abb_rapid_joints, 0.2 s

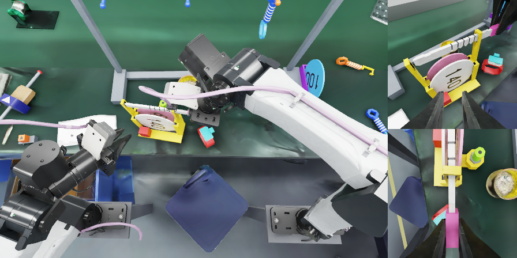R joints 46 106 97 -63 -11 -35, 267 11 181, 7 34 -94, 99 -13 3, 12. L joints -18 22 21 -26 19 10, 202 191 188, 71 -56 -43, -62 -78 -1, 20. Camera 55 3 715, 30 2 -95, 2 -100 -2
T_ROB_R: MoveAbsJ [45.8,106.2,96.9,-63.4,-10.6,-35.5], vmax, fine, tool0;
T_ROB_R: g_MoveTo 11.8;
T_ROB_L: MoveAbsJ [-17.5,22.2,21.4,-26.2,18.8,9.7], vmax, fine, tool0;
T_ROB_L: g_MoveTo 20.0;

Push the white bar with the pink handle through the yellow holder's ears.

T_ROB_R: MoveAbsJ [46.1,108.0,97.5,-62.2,-10.2,-34.6], vmax, fine, tool0;
T_ROB_R: g_MoveTo 0.0;
T_ROB_L: g_MoveTo 19.8;
